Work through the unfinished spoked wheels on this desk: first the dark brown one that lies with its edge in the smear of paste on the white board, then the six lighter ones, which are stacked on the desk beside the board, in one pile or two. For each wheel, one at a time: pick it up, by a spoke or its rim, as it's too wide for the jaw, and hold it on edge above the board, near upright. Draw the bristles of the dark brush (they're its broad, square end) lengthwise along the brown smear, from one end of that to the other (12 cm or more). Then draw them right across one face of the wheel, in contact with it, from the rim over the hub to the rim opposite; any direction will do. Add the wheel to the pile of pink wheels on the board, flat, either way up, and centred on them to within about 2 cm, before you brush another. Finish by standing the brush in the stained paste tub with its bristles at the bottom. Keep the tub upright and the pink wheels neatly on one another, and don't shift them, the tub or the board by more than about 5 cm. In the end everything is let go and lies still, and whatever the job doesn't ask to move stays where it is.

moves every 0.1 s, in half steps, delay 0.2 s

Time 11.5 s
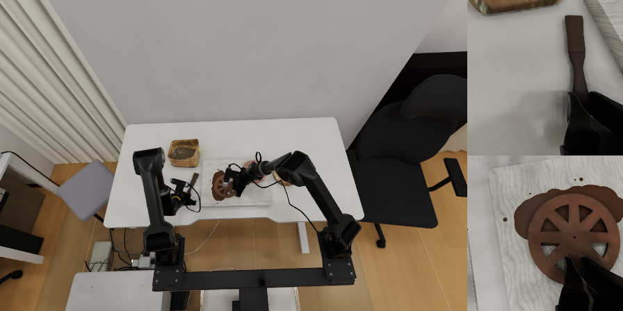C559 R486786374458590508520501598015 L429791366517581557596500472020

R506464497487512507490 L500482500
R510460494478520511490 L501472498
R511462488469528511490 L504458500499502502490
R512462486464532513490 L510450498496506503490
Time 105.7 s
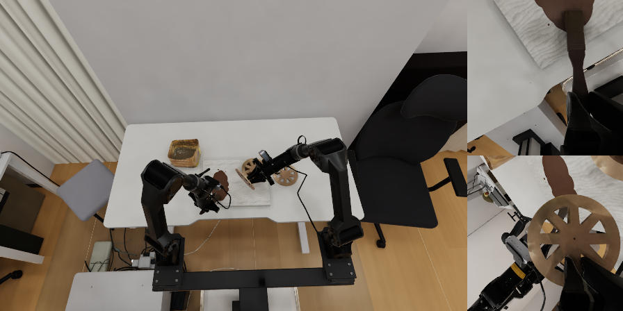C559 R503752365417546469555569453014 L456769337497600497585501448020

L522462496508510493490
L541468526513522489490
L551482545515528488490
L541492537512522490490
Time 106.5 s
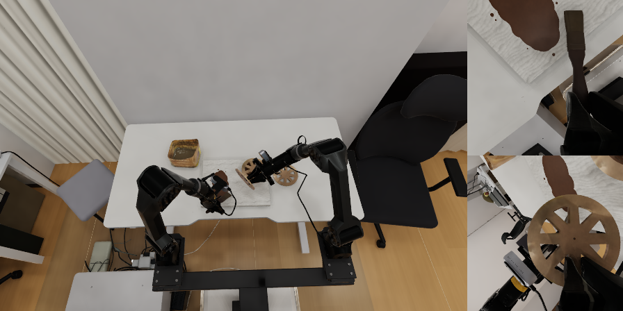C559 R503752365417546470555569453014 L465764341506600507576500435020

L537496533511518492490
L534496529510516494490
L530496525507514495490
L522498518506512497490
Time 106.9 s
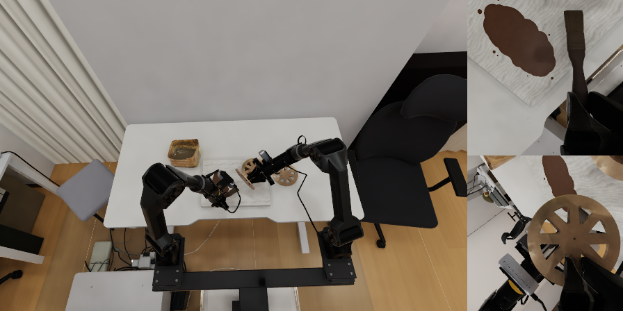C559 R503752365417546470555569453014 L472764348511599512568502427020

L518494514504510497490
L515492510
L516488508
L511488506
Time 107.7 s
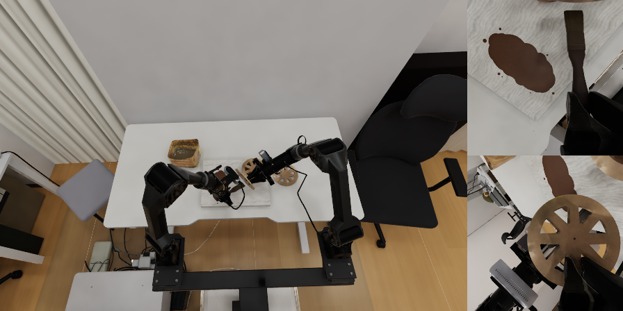C559 R503752365417546470555569453014 L477762353513598515563503423019

L503494499
L503494499
L503494499
L503494499
L503494499
hold
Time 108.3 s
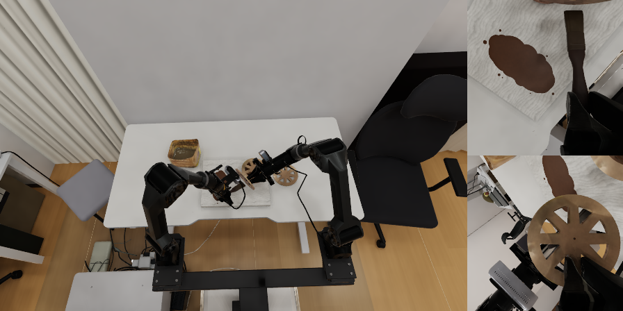C559 R503752365417546470555569453014 L477762353513598515563503422019

hold
hold
hold
L504500502
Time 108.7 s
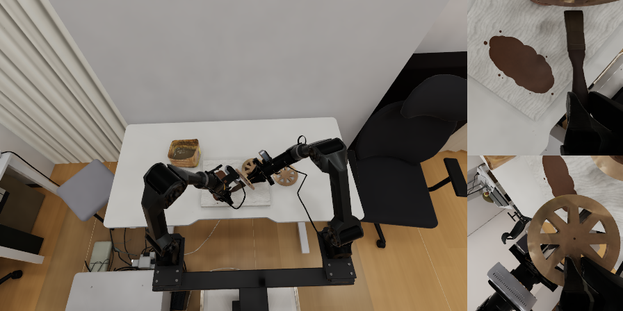C559 R503752365417546470555569453014 L477761353514598515563503423019

L506498505
L511494510
L514492512
L508476506
L504460502
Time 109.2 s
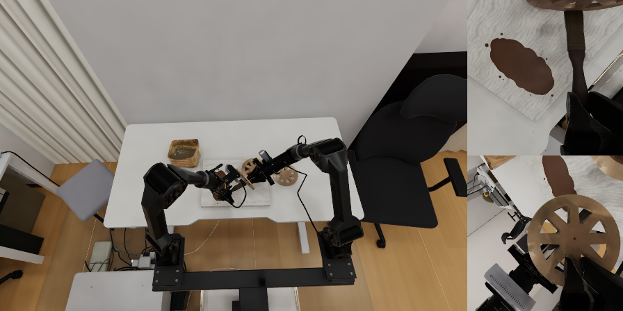C559 R503752365417546470555569453014 L478760354514598515564503423019

L498442499
L498430499
L497426496
L497426496
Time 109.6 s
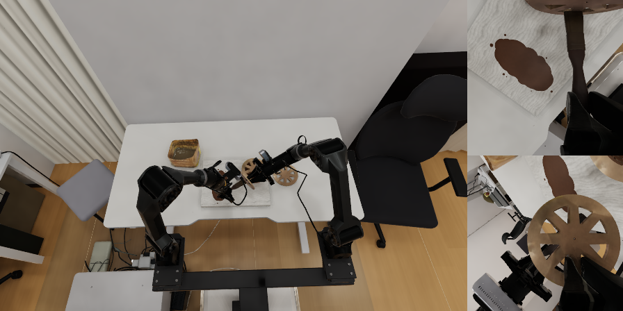C559 R503752366417546470555569453014 L478754353513598514564503423020

L497426496
L496426498
L496426498
L498426499
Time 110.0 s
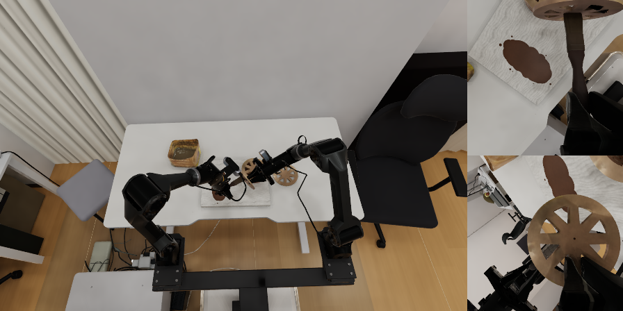C559 R503752366416546470555569453014 L477740352513598514564503423020

L480438483
L462450469
R504502502506502497490 L459478467
R503502506513502493490 L455508470
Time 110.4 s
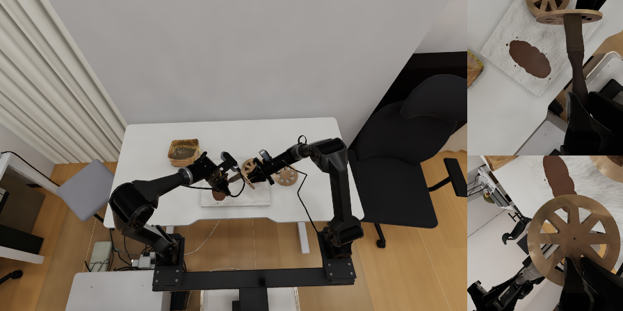C559 R503752366416546470555569453014 L474728350514598516564503423020

R509504514527504487490 L459532492495494506490
R509502521539504482490 L464540513492488507490
R512506524547502479490 L473544534492484507490
R513508527549502476490 L479550545492482507490
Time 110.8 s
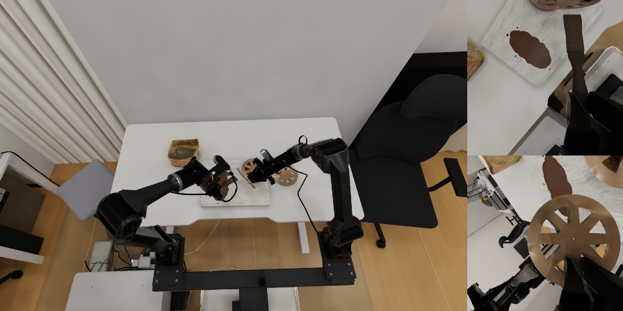C559 R504752367418551474557570458014 L468729347512598514564503424020

R514510530550500474490 L482550552492482507490
R514512530548498473490 L487548556493482505490
R514514530546496472490 L487548556493484505490
R516516529547496470490 L487550554493484505490
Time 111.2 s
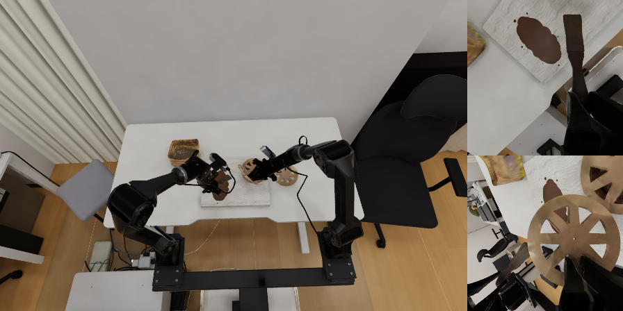C559 R506753370426566489566571476014 L464737352507599509572502430020

R518518530545494469490 L487552552493486505490
R519520533544494467490 L487554552493486505490
R519522533543492466490 L485554551494486503490
R519522533543492466490 L486554549495486504490
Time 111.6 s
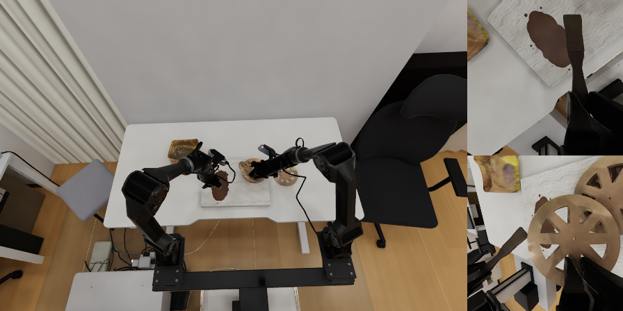C559 R508757374438579505579562498014 L462746361502600504578501437020

R522524532541490465490 L486556549496488503490
R521526533540490462490 L486556549496488503490
R522530532536490460490 L486554544496490503490
R522534532536488458490 L486550540496490503490
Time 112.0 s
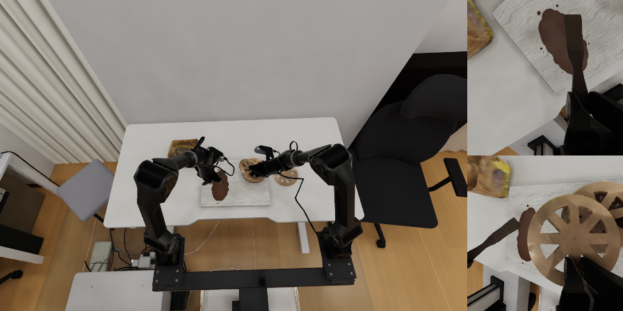C559 R510760378451585518587548513014 L460753367500600501581500442020

R524538533534488457490 L487542534497492501490
R522536536534486457490 L490536528499494502490
R520534535530488459490 L492528520
R517530532526488464490 L494522515
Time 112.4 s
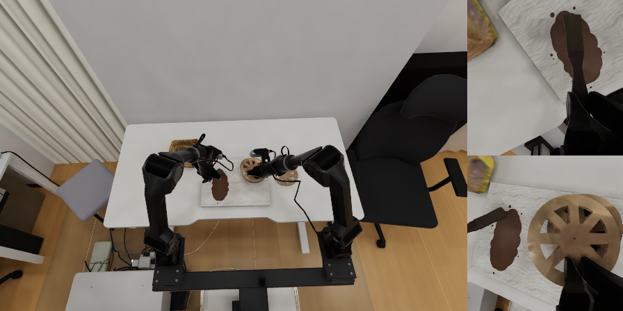C559 R513766381467590530593526526014 L458760373499600498584500446020

R513522527521492473490 L494516511
R511518522514496482490 L495512509
R507516517508500489490 L494508508
R506514514506500492490 L494508508
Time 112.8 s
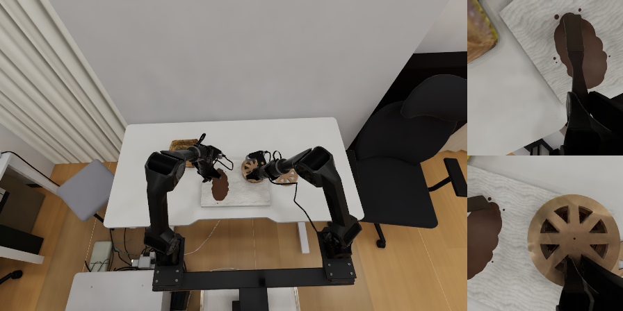C559 R515772384480591538594506535014 L458762374498600498585500447020

R504514513506500492490 L495508506
R504514513504502493490 L495508506
R504512513505502494490 L495506504
R504506513505500494490 L496504503
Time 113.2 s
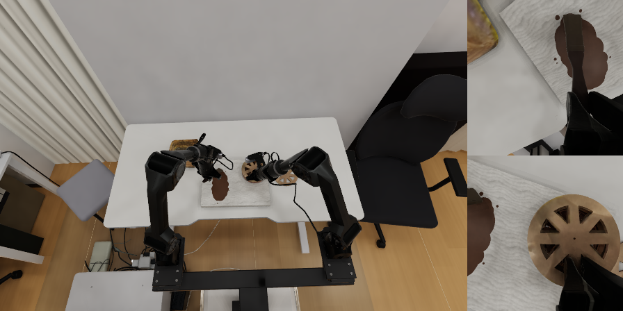C559 R515775385483591538593503535014 L458763375499600498585500447020

R503504511505502496490
R506502510505500496490
R505502507505500496490
R505502507505502496490
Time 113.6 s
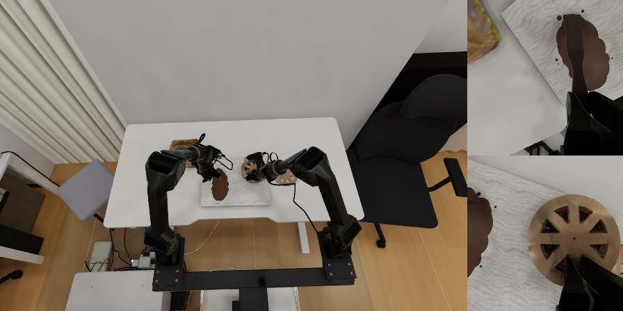C559 R515776385483591538594502535014 L457763375499600498585500448019

R505502507505502496490
R506502505
R506500505
R504500505
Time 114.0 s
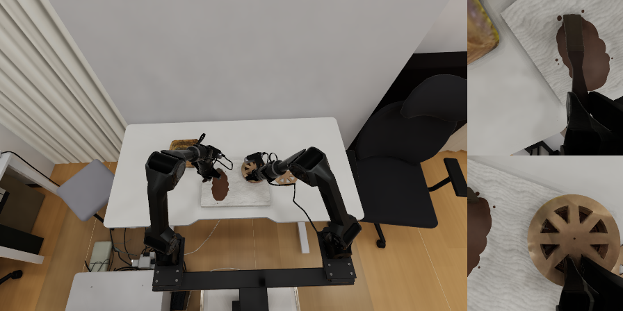C559 R515776386485591540594500535014 L457763375499600498585500447019

R504500502
hold
hold
hold
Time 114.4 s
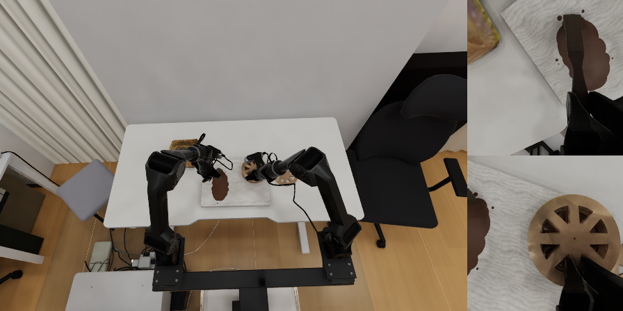C559 R515776386485590540594500535014 L457763375499600498585500447019

hold
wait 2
R500500500498498499514
R500500500498498499508
R500488500502498501500
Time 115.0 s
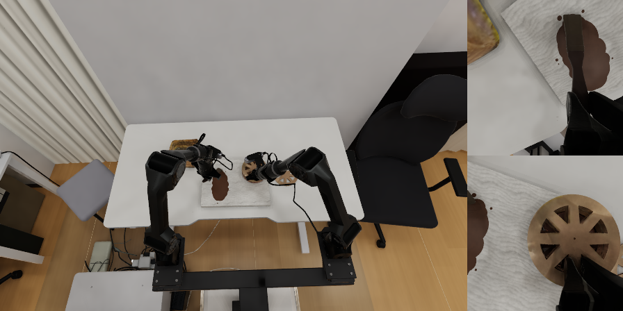C559 R516776386486590540594499535017 L457763375499600498585500447019

R498474499
R526476498504502500500
R556482497506506497500
R576496497505510496500
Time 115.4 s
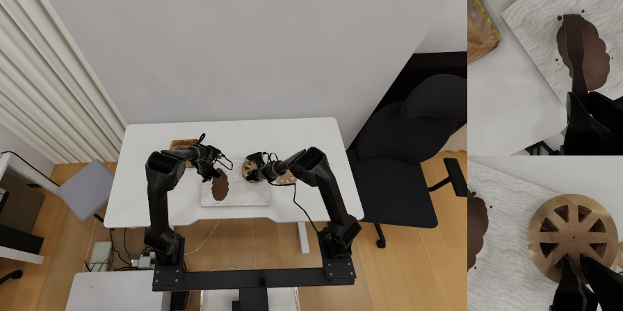C559 R516775386486590541594499535022 L457763375499600498585500447019

R586504500505512496500
R581506500504510497500
R580506499504512502500
R585512497501514503500
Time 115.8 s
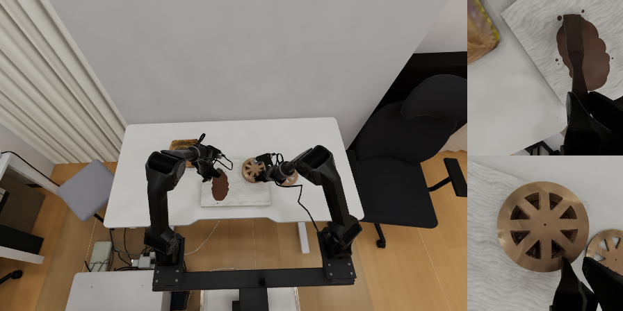C559 R530776385491590543595495530022 L457763375499600498585500447019

R578508498502516505500
R572508499501516507500
R564510499500516509500
R555510499499514511500
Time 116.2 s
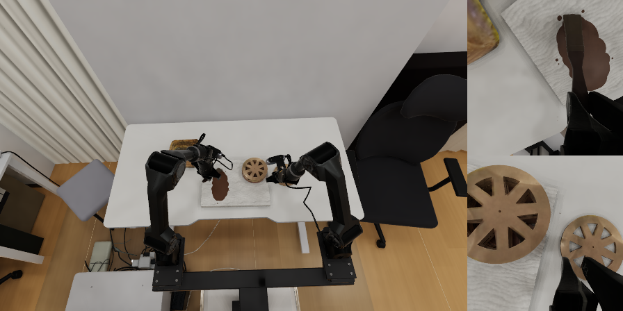C559 R544778384494590543597496522022 L457763375499600498585500447019

R546510499498512508500
R529508497497508505500
R517514498
R511520497
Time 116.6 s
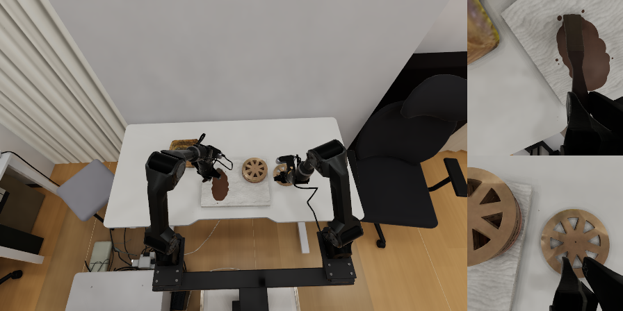C559 R551780384492590543599502514022 L457763375499600498585500447019

R510522498
R507520499500504500500
R505518503
R506516505
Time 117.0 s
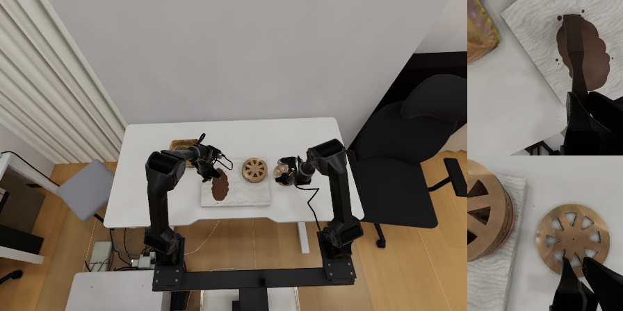C559 R552783383492590542599502514022 L457763375499600498585500447019

R505514507
R505510507
R503504506
R501500507
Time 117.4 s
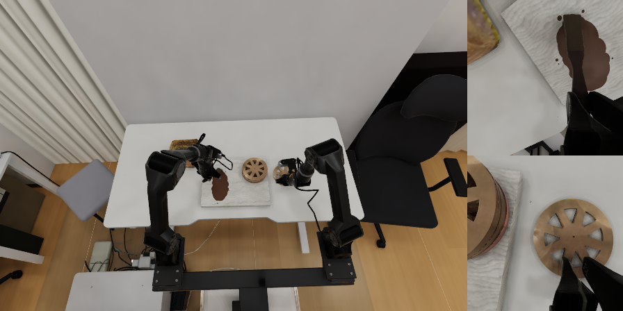C559 R553786383493590542599502513022 L457763375499600498585500447019

R501498507
R502498505
R502498505
R501500503
R501500503
hold
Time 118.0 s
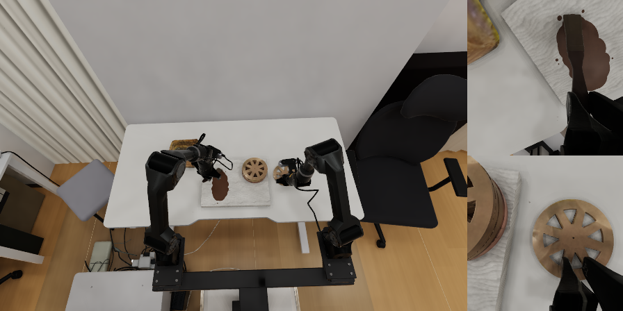C559 R553786383493590543599502513022 L457763375499600498585500447019

hold
R499498502498506499500
R497494501498512499500
R495490497498524499500
R489486494497534501500
R488492496497534501500
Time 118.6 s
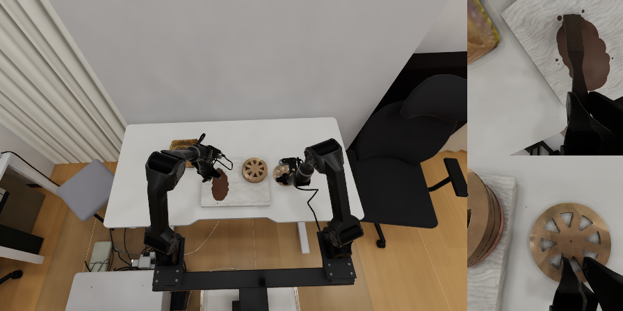C559 R554786385495590544600501508022 L457763375499600498585500447019

R488500496499530502500
R491508495498526504500
R493510492496514503500
R496508491497508501500
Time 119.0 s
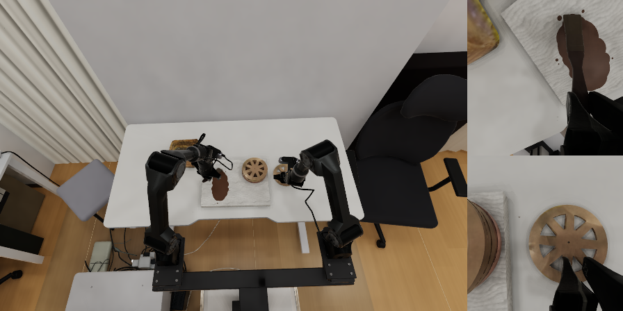C559 R552785385504590544599502488022 L457763375499600498585500447019

R497504494
R495502493
R496502495
R496502495
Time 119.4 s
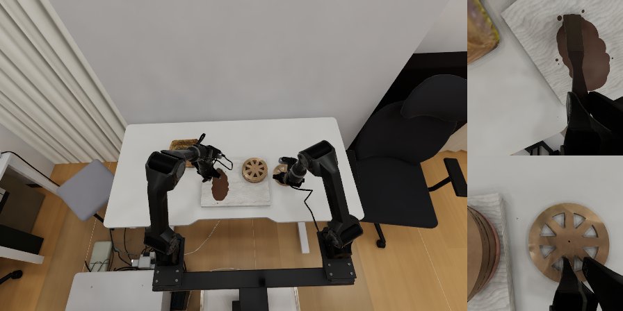C559 R552786385505590544599502485022 L457763375499600498585500447019

R497502494
R498502495
R498502495
R500502496
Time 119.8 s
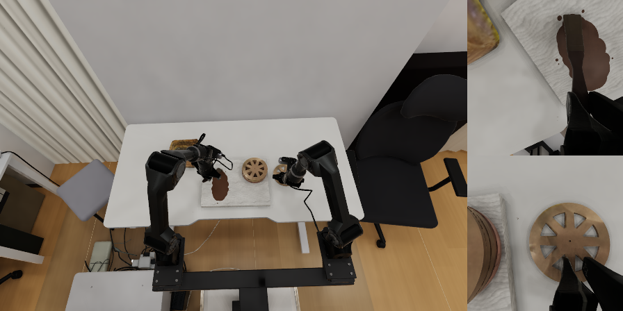C559 R552786384505590544599502485022 L457763375499600498585500447019

R500502496
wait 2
R499508497
R497516496498502499500
R496514498
R498512504499504502500
R499512506501506503500
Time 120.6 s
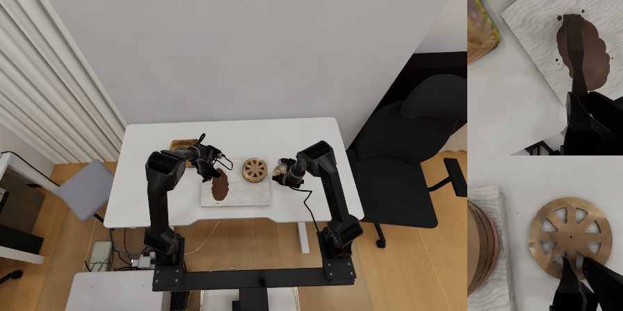C559 R552788383506591542599501485022 L457763375499600498585500447019

R501514507502506501500
R501516507502506501500
R500508509
R500502509
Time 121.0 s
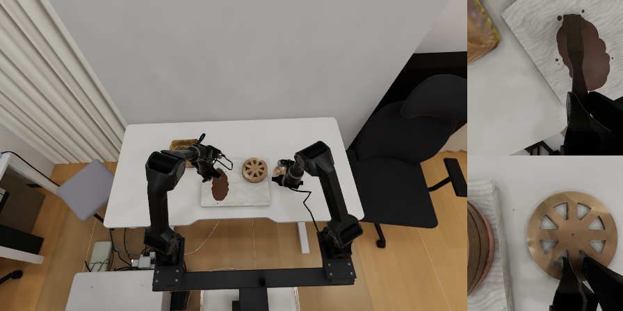C559 R552791383506591541599501483022 L457763375499600498585500447019

R501500507
R502500505
R502500505
R502500505
R502500505
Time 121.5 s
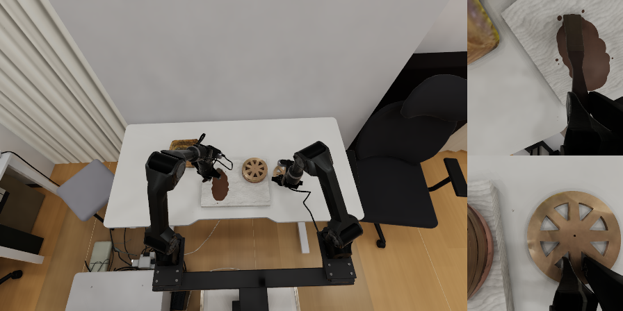C559 R552791383506591541598501482022 L457763375499600498585500447019

R500498504
hold
hold
R501498503500500500478
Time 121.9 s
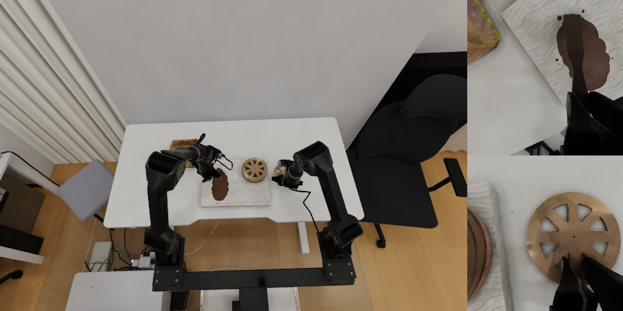C559 R552791383507591542598501481022 L457763375499600498585500447019

R501498503500500500478
R499498502500500500486
R497500501500500500487
R497500501500500500487
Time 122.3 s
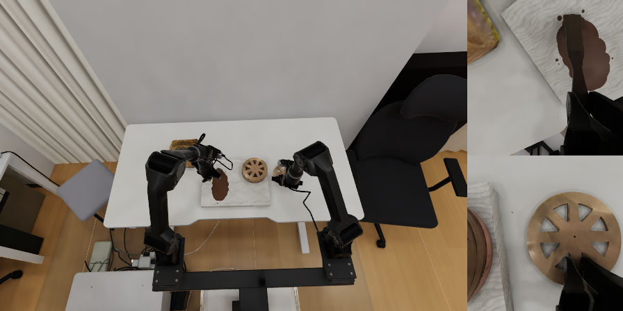C559 R552791384507591542598501481014 L457763375499600498585500447019

R498482499501500503490
R496466498
R484442492496500512490
R473428483493502519490
R466422478488502523490
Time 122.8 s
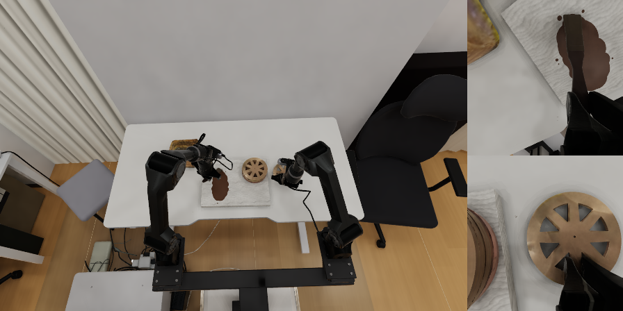C559 R551787384505590543598504481014 L457763375499600498585500447019

R476448481492502516490
R474450480489500517490
R469442477488500523490
R459428474485500528490
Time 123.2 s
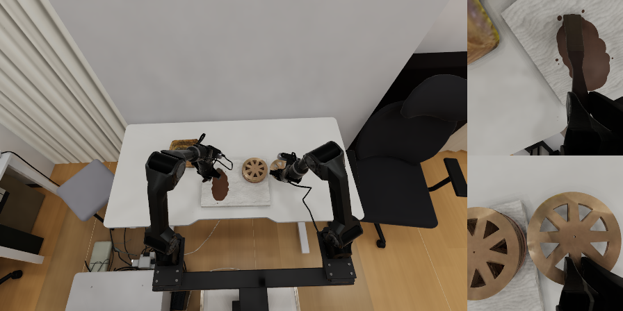C559 R545776383495592539597514480014 L457763375499600498585500447019

R473446479489502521490
R469450477486498522490
R461444475483498527490
R461444475483498527490
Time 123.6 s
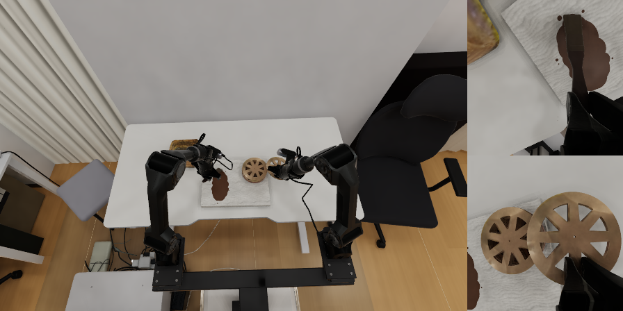C559 R540767381484592535594525478014 L457763375499600498585500447019

R450440479482496534490
R442436477480494539490
R455450483484494530490
R451456481481492533490
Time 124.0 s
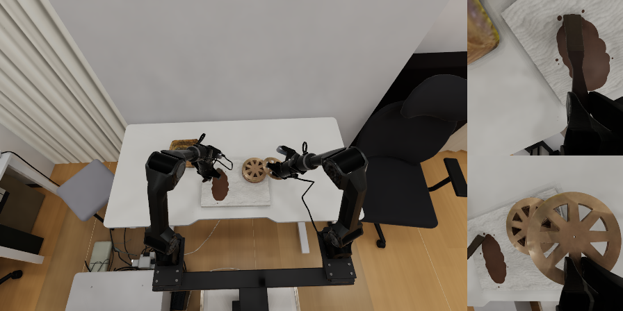C559 R533759377470592526590537476014 L457763375499600498585500447019

R449458478477490535490
R440458476472488540490
R436462471469488542490
R438474472465486541490
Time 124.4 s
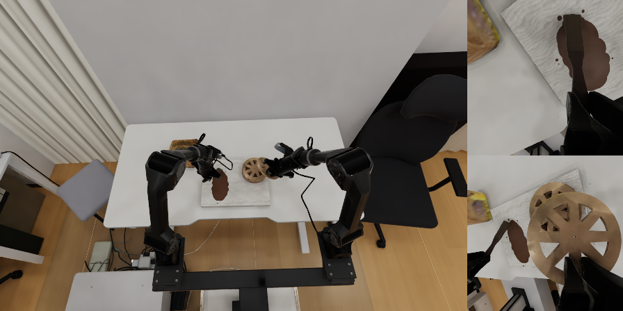C559 R525752375453587515583550473014 L457763375499600498585500447019

R441484471465486541490
R443492470464486540490 L500510500
R445496471464486540490 L499518497
R446500474463486541490 L499528497
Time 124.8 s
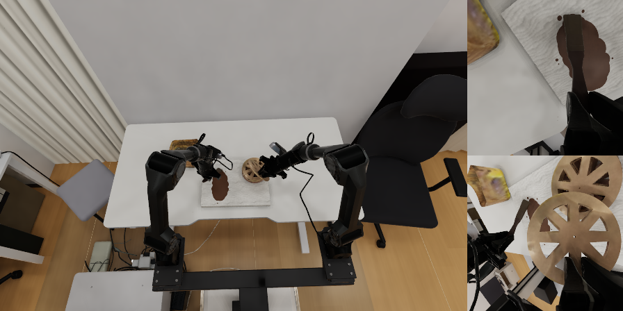C559 R516749371435576496572561467014 L457763375499600498585500447019

R448502475463486541490 L498536495
R456504477467488537490 L497526471
R461504480472490533490 L497514449498498499490
R475498487483494525490 L498506427
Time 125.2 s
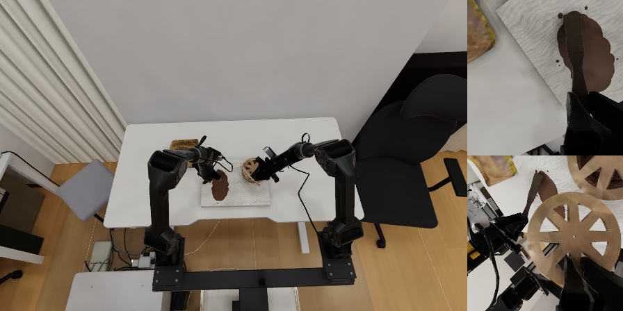C559 R506752367421556476561567457014 L457768374499600498585500447019

R486490493490496515490 L498502409
R494486495495498509490 L500500419
R496486495498498508490 L500500421
R497488496497498505490 L500500421
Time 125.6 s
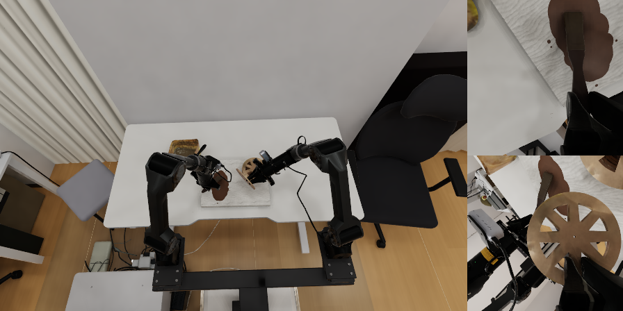C559 R504754366418549471557568453014 L456769363499600498586500448020

R498488495497498505490 L502498431
R497490496 L501498428
R499494497 L501498424
R500496500 L501498433
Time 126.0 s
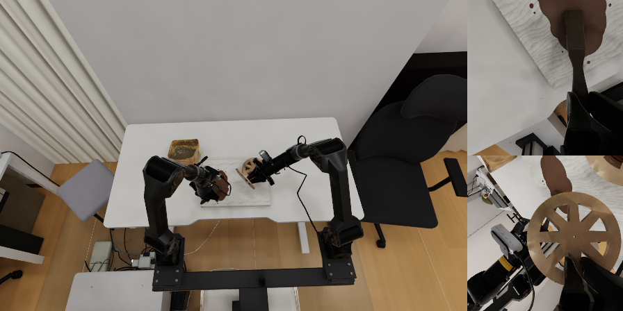C559 R503753365417547470556569453014 L456769351498600497585500448020

L502498431
L503496425
L504496437
L515478472505506496490
